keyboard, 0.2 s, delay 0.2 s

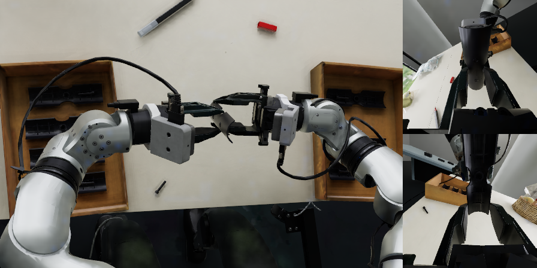R 186 731 134, -100 1 0, 0 -41 91, 32. L 170 691 115, 98 16 13, 4 47 -88, 24. Camera 847, 21 97 13, 98 -21 0

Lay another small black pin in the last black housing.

R> d9 f1 s2 l2 x11 L> a8 f2 s4 i1 e2 j1 z12
